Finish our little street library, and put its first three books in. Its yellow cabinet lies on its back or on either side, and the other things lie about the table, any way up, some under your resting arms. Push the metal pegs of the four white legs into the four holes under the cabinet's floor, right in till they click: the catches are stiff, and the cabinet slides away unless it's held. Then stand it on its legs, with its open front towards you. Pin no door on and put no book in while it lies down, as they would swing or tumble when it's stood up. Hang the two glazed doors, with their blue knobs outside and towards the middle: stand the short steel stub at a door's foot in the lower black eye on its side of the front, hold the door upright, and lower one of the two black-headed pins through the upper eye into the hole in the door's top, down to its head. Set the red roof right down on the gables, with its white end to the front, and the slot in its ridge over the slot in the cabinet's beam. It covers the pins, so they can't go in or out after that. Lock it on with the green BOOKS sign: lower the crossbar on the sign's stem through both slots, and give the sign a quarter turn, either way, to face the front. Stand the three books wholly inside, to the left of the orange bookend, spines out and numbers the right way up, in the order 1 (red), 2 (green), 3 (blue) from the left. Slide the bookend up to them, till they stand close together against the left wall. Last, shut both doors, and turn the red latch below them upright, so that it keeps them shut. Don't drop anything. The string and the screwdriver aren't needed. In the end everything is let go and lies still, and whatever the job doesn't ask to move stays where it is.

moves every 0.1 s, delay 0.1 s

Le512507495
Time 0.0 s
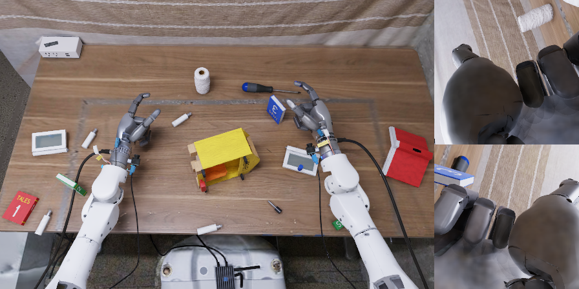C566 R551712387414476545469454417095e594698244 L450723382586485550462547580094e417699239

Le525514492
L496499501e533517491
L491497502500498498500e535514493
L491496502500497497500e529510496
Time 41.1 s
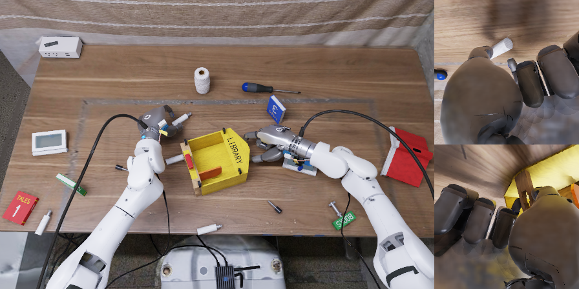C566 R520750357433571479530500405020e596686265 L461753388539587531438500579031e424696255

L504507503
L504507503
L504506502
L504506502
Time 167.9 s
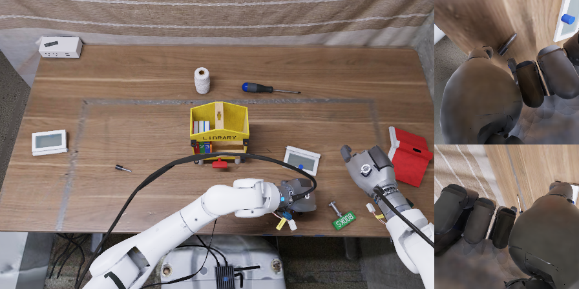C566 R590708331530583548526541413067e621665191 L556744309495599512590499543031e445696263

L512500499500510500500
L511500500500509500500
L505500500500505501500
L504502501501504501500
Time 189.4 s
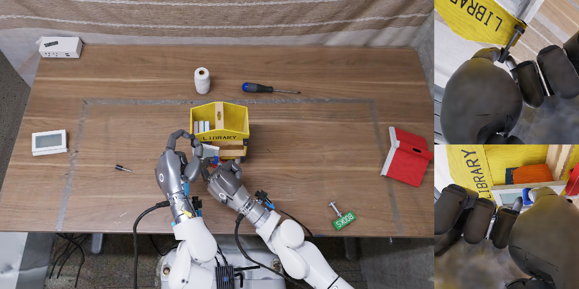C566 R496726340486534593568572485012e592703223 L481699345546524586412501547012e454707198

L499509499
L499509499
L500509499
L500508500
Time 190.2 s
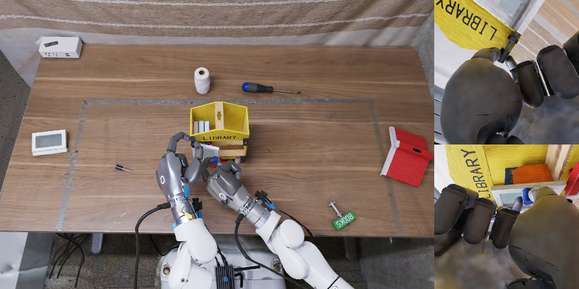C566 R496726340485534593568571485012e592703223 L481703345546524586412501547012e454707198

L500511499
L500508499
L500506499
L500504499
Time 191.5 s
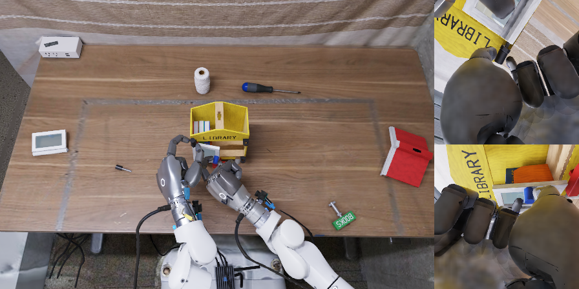C566 R496726341486533593568572485025e592703223 L481707344546526585412502547023e453707197

L501496501
L501497501
L500497501
hold
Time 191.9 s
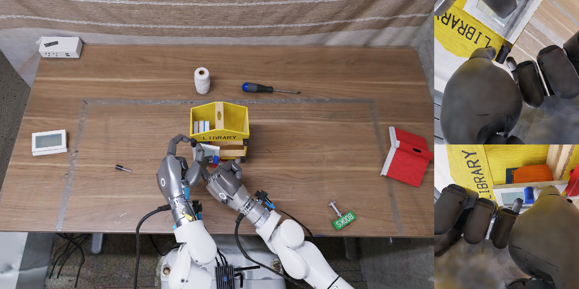C566 R496726341486533593568572485025e592703223 L481706344546525585412502547023e453707197

hold
hold
hold
R500500500500500500505 L491498490501501501540
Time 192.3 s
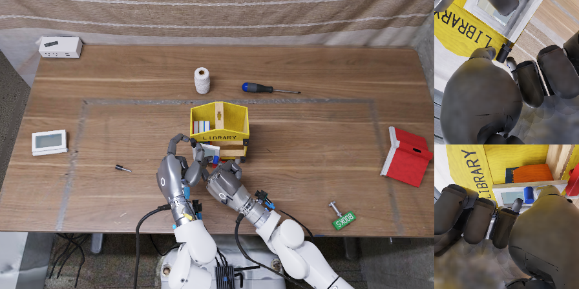C566 R496726340486534593568572485025e592703223 L481706345546525585412502547023e452706196

R500500500500500500505 L483495481501501502540
L472501484500503505540
L468505492500506508532
R501499497 L462509504501508511520
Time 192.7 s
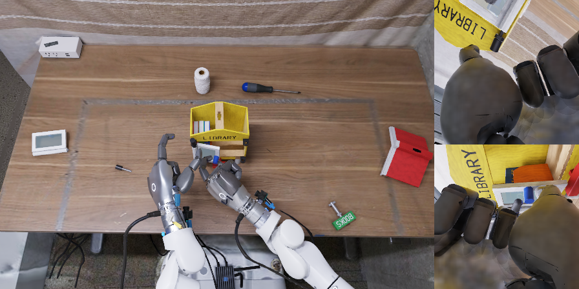C566 R496726340486534593568572485029e593703223 L474706339549527583415496552085e443705192

R501498495 L462510511501509512507
R501499494 L467509512501507511500
R502497491 L467509513501506512500
R503495488499500501500 L466511515501507512500
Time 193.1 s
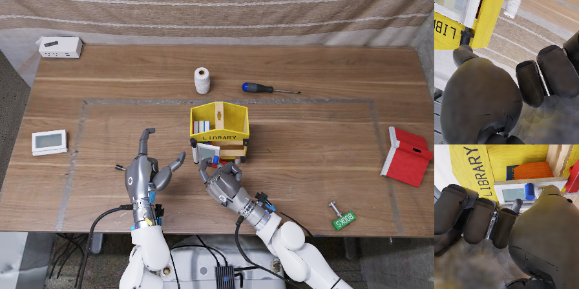C566 R496726338485534593568571485029e594702221 L462709343555534577423484562091e428702193

R502494488 L466511515501507512500
R502493488497500503500 L465510516500507512500
R501493488495500506500 L465511516500507513500
R501493490496500506500 L465509516500506512500
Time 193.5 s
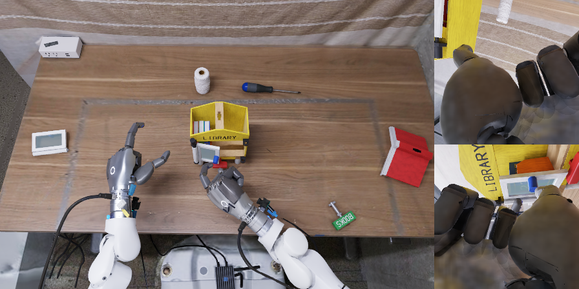C566 R497723333483537591565574482029e596701218 L450714348557543570434473570091e415698198

R500494493494500507500 L465510515499506512500
R499494496492500509500 L464510514499507513500
R499493498493500509500 L466509513499506512500e481488515
R499493499492500510500 L465508510499505513500e482487513
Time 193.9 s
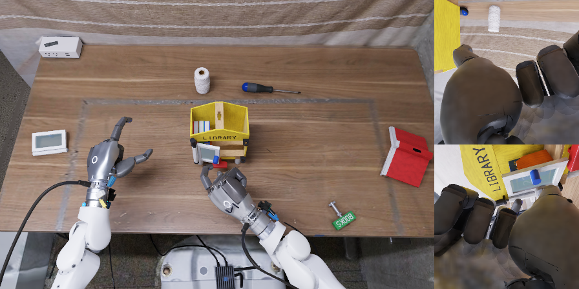C566 R496721331479544587556579475029e597700216 L438718353556553564446465577091e405693205

R498493500490500511500 L463508508498506514500
R498493500492501509500 L465506507498505512500
R498493500493501509500 L465505505498504512500
R498494499491500512500 L464507502497504514500
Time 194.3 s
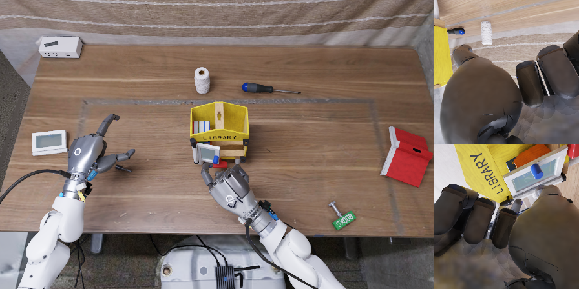C566 R495719331472551581545582464029e597700215 L426721354551564557459459582091e397686209

R499494500492500510500 L466506502498503513500
R499493501492500509500 L466505502497503513500
R498493500491500511500 L465507502496504514500
R499493500493500510500 L466504503497503512500
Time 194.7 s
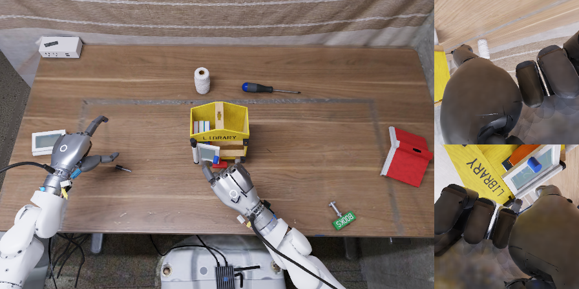C566 R494716330464557574533582453029e596700214 L413724354540576551472457586091e391679212

R498494500493500509500 L466504503497501512500
R498493500491500511500 L464507502495501514500
R498493500492501510500 L467505502496501512500
R499494501492501509500 L466504504496501512500e494490510
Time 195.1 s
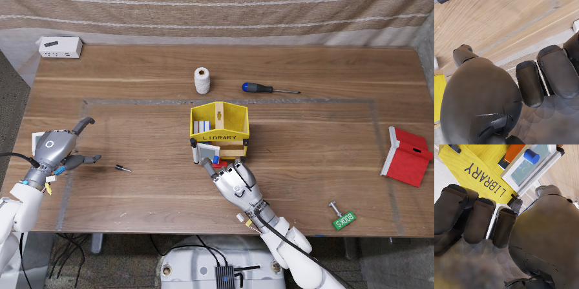C566 R494714330456560567522580443029e596701213 L400727355528585545481459589091e387673216

R498494500491500510500 L465507505495500513500
R499493501492500510500 L466504507496499512500
R499493500492500510500 L467504508496499512500
R499494500492500510500 L466509508494499512500
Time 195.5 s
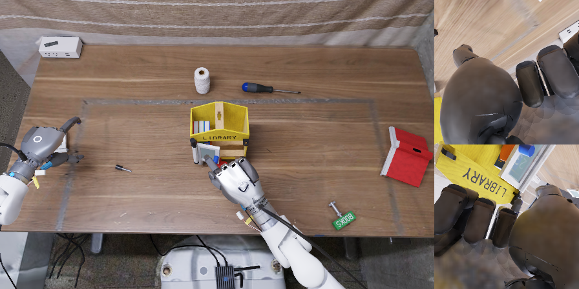C566 R493712330447561559511574433029e594701213 L388730356513591539488462592091e385669221

R499494500492500510500 L467509509494498512500
R498494500492500510500 L466507510495497512500
R498494500492501510500 L466508510494497511500
R499494501492501510500 L466508510494496511500
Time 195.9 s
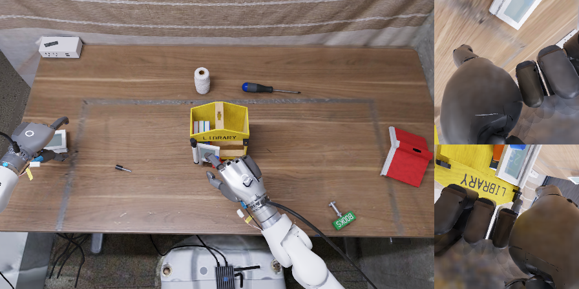C566 R492709330438560551501566425029e593702212 L374734359496595530491470595091e384667227

R499494500491500510500 L466508511495496511500
R499494500491500510500 L466509511495495510500
R499494500492500510500 L468509510495495509500
R498494500491500511500 L474511510496496507500
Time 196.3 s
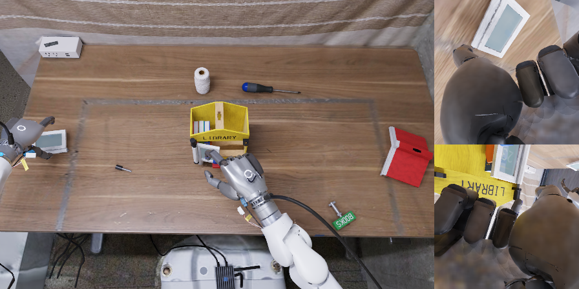C566 R491707329430556544492555417029e591702210 L360738362480596521489476597091e385666234

R498494501491500511500 L478511509497497506500
R499494501492500509500 L484511507497497504500
R499493500491500511500 L490510505498498502500
R498491500489501514500 L493510504
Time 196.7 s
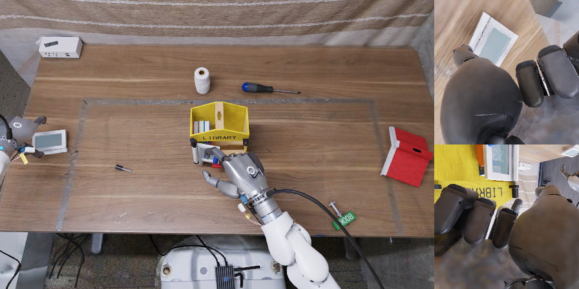C566 R490705329422550536486541410029e588703209 L353742364473595516487480597091e387667240

R497492500487501515500 L497506502
R498492500487500515500 L499502501
R500495501493500508500
R501496501494501507500
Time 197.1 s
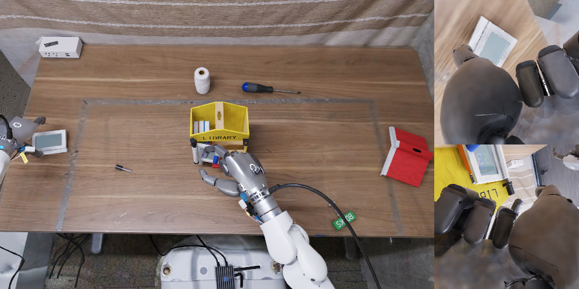C566 R488702329413541528480524405029e584705207 L352744365472595516487480597091e387668243

R499495501490501511500
R499495501491501510500
R500495501493500509500
R500495500492500510500e494501498
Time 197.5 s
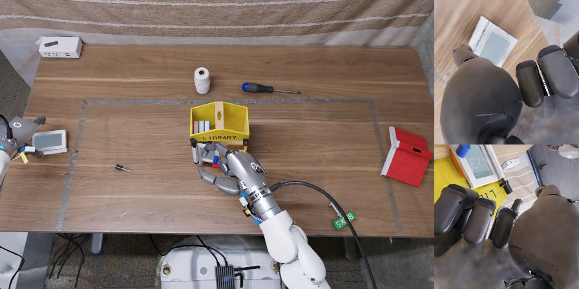C566 R488700329408532524478509403029e581705205 L352744364473595516487480597091e387668243

R500497500493501507500
R499498500495501505500
R499498500497500503500
hold
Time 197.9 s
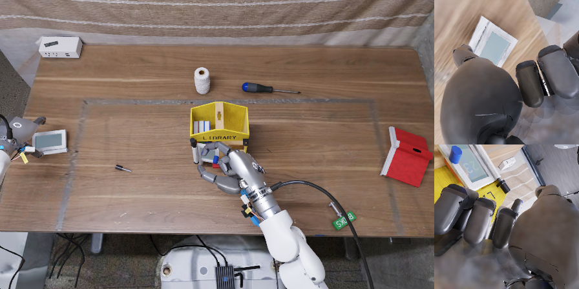C566 R487699329406527522477500403029e579706204 L352744364473595516487480597091e387668243

hold
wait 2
L499509500
L499515500
L500518499
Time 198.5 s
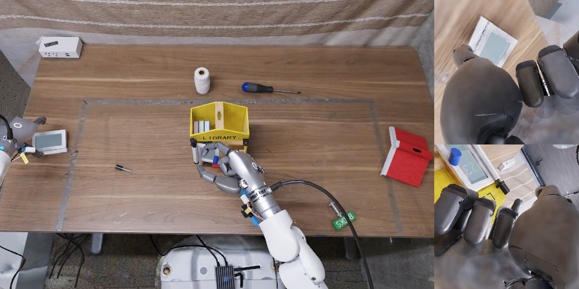C566 R488699329406527522477500403029e579706204 L352747365473595516487479597091e388669244

L500512500
L498509501
L497507501
L497507501
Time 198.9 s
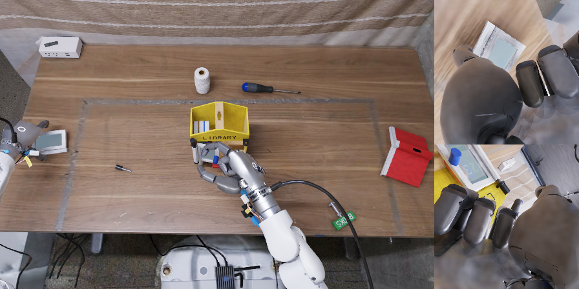C566 R488699329406527522477500403029e579706204 L351751365473595516487480597091e390670246

L498507501
L499505501
L499505501
L498505501
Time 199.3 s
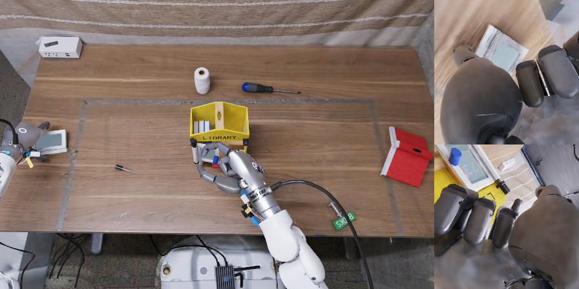C566 R488699329406527522477500403029e579706204 L351753365473595516487480597091e391671248

L498504500
hold
hold
hold
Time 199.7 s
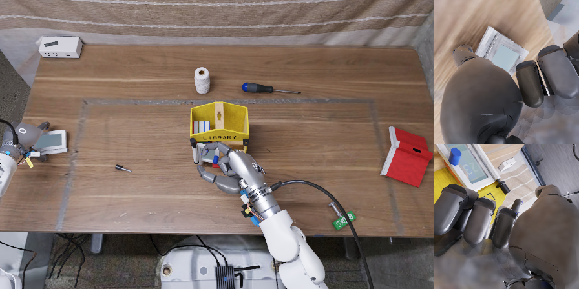C566 R488699329406527522477500403029e579706204 L350754365473595516487479597091e391671249

L500501499499500501460
L500501499499500501460
L500500500500500500460
L499500500500500500460
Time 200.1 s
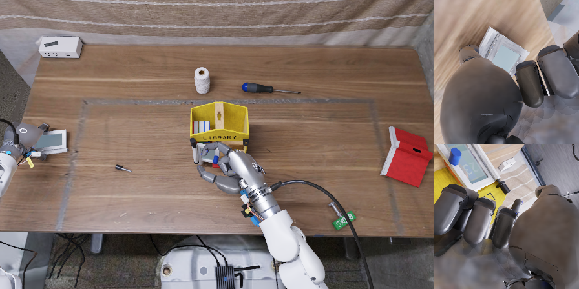C566 R488699329406527522477500403029e579706204 L351754365473595516487480597074e391671249

L499500500500500500460
hold
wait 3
L506488498499500499490
L511475496498499497490
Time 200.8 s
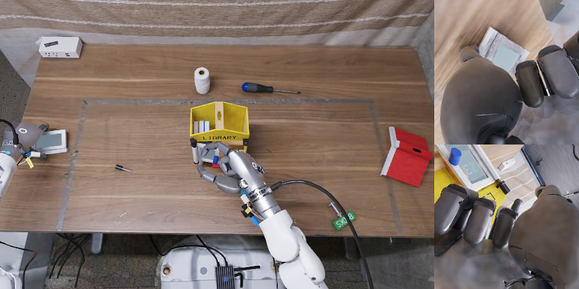C566 R488699329406527522477500403029e579706204 L351754365473595514486481597074e390670247

L520468493497499494490
L527469489496499492490
L532476487495499492490
L532481487495499492490
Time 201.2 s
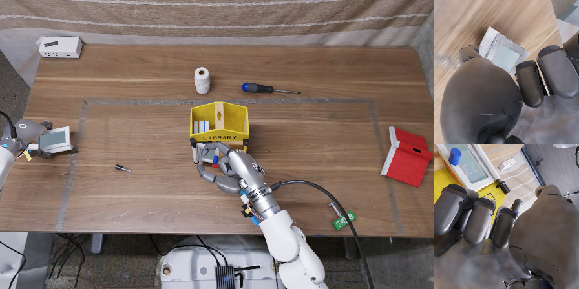C566 R488699329406527522477500403029e579706204 L362743361484598508482489598074e387668240

L531483487495499491490
L517489493497500495490
L516489494497499496490
L525487490496498493490
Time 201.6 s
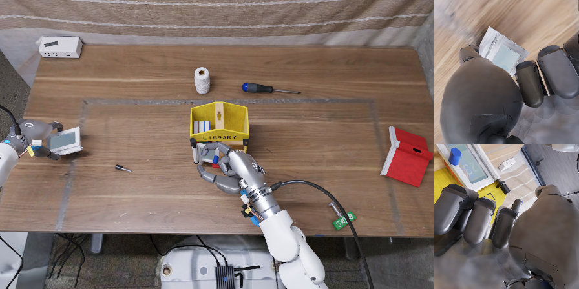C566 R488699329406527522477500403029e579706204 L372739357494600501479498598074e385667236

L532483489496498491490
L518488493497499495490
L518489493497499495490
L525486490496498493490
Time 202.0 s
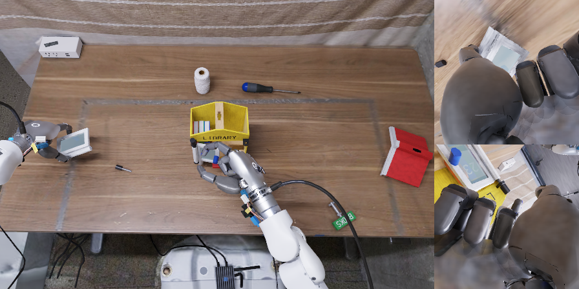C566 R488699329406527522477500403029e579706204 L382735353505600495477506597074e385667233

L532483488495499491490
L519488493497500495490
L518489494497499495490
L525487490496498492490
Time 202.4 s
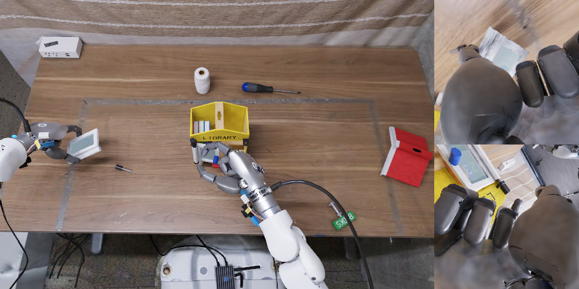C566 R488699329406527522477500403029e579706204 L391731349515598489476514596074e385667231

L533484488495498491490
L520490493497499495490e502506497
L521489493497499494490e503507497
L527487490496498492490
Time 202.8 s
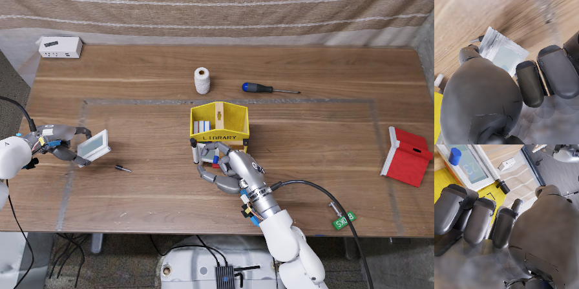C566 R488699329406527522477500403029e579706204 L401727345525595483476523594074e385668230

L533483489496498491490
L520489493497499494490
L520490493497499494490
L526487490496498492490
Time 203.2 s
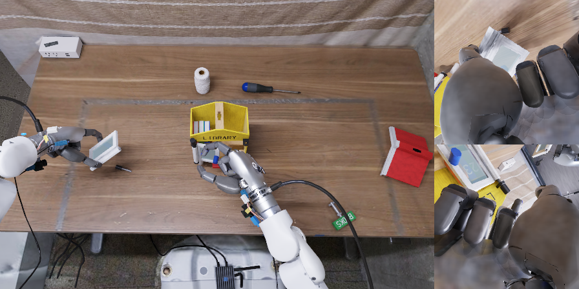C566 R488699329406527522477500403029e579706204 L411723342535591479476531592074e386670229

L533484488495499491490
L520490493497499494490
L521489494497499494490
L527486490496498492490
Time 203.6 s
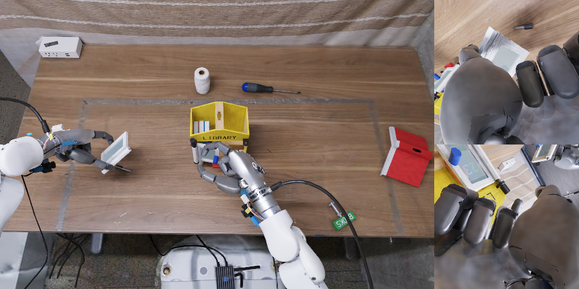C566 R488699329406527522477500403029e579706204 L421719338545585474478539590074e386671229

L533484488495498491490
L520490493497499494490
L521490492497499494490
L527487490496498492490e498496498
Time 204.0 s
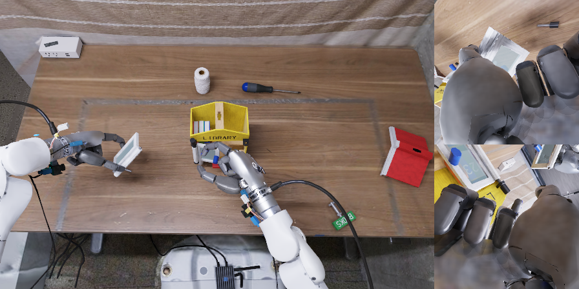C566 R488699329406527522477500403029e579706204 L431715334555579471480546586074e387672229

L534484487495499491490e497496498
L518492492497499496490
L520492491497499495490
L527488489495498492490
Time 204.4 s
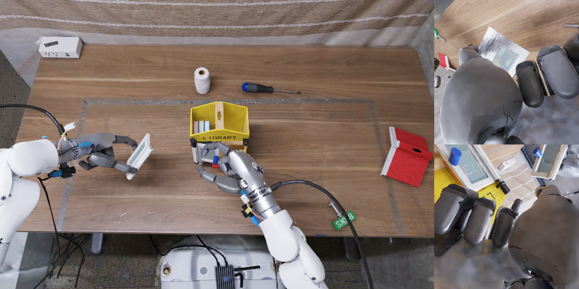C566 R488699329406527522477500403029e579706204 L441711331563571468483553583074e387672228

L533485486495499490490
L521490492497499494490e498496500
L521490492497499494490e497495500
L524490490495498494490
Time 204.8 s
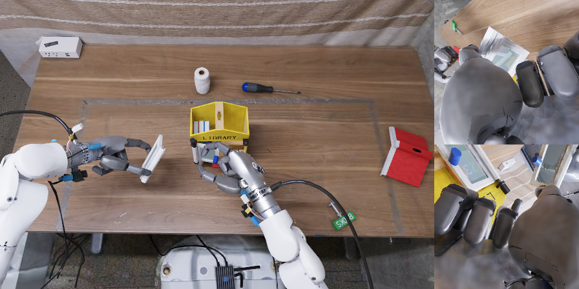C566 R488699329406527522477500403029e579706204 L451706327571561466487559580074e388674228

L529489487495499492490
L521491492497500494490
L517492494498499495490
L516492494498499496490
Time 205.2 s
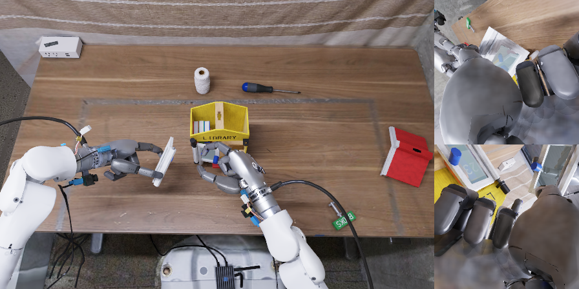C566 R488699329406527522477500403029e579706204 L460703324577553464492565576074e389675229

L516492494498499496490
L512493496498499496490
L510494496499500497490
L508496497e499498500
